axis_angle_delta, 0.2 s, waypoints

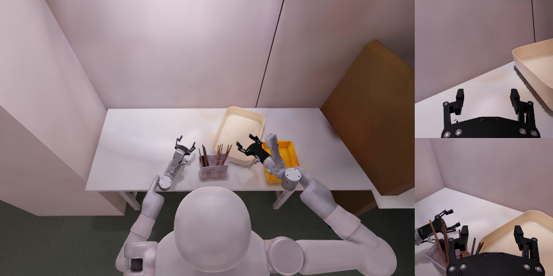R 466 -175 320, 82 56 -15, 56 -83 -8, 69. L 588 97 137, 90 -43 8, -39 -88 -26, 69. Camera -81 16 1206, 54 -2 -84, -4 -100 0

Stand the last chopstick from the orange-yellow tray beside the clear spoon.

done
